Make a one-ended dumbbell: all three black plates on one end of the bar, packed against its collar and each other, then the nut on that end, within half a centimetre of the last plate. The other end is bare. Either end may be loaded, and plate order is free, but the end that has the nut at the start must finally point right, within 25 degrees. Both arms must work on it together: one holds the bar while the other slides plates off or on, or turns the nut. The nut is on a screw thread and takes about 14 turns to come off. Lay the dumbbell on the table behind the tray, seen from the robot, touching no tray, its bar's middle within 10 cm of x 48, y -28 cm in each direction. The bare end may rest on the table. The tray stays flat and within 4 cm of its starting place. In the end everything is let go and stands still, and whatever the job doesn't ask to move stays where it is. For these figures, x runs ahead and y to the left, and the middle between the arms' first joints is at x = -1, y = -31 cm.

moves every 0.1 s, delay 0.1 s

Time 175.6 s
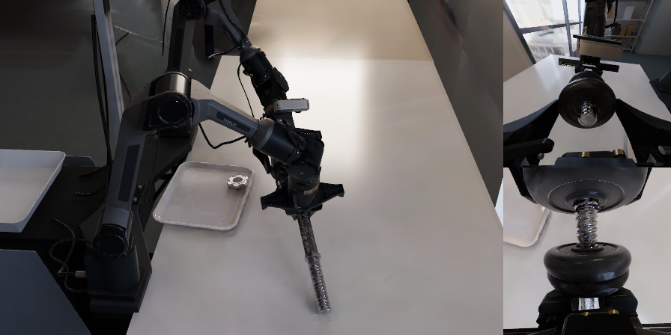C532 R525691506504588547599490511022 L522677523515540410401499483094

L503504487499500500514
L502502494500500500507
L501500499500500500505
L498508502
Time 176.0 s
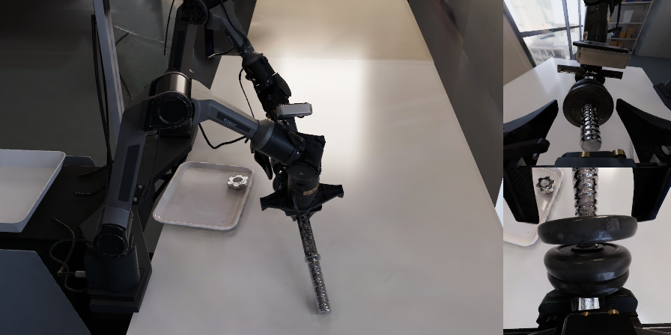C532 R524692505503589546599490512022 L524674519516536408401500483099

R502496501 L497515505504500502500
R503494502 L497516505504500503500
R503494502 L497515505504499502500
R503494502 L497514504504500502500
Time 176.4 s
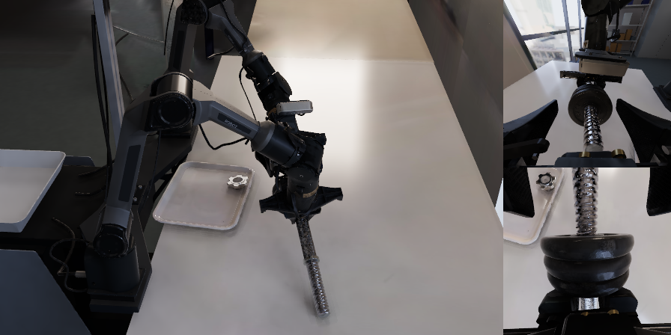C532 R524693505503589545599491512022 L523674519515536408401500483099

R503494502 L495507518503500502500
R503493502 L495498530
R503493502 L494490539
R503494502 L493481540
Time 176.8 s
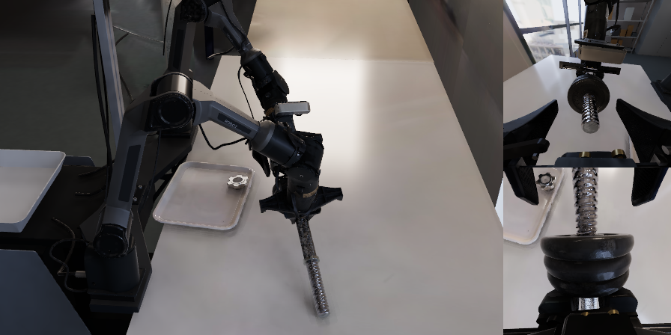C532 R524693505503589545599491512022 L522676527516540409402499482099

R503494502 L491479540
R503493502 L490480540
R503494502 L488490529501495501500
R503494502 L486500518503489502500
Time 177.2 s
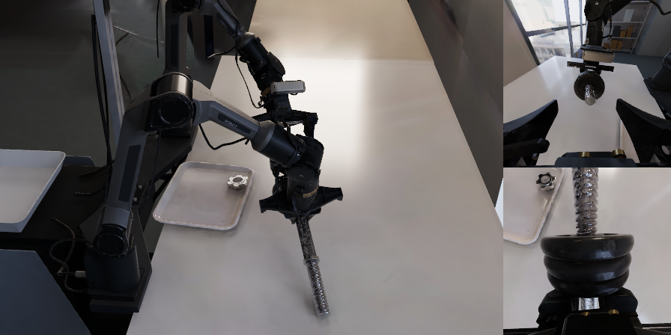C532 R524693505503589545599491512022 L520670540517539409402499481099

R503494502 L486507512505484503500
R503494502 L489510511507481503500
R503493502 L491510511508481503500
R503493503 L491510512509481502500
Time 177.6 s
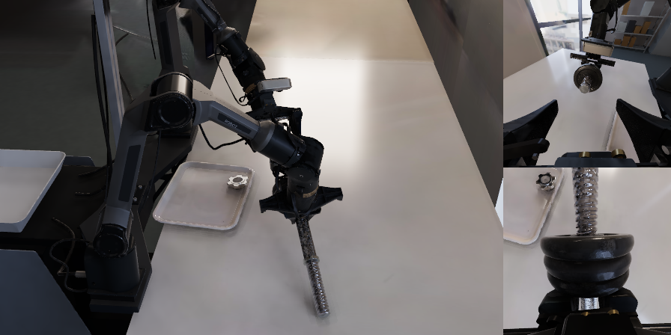C532 R524693505503589545599491512022 L514673543530546417407497464099

R503494502 L491511512511482503500
R503494502 L491511513512483503500
R503493502 L490511513513484504500
R503494502 L490512513514484505500
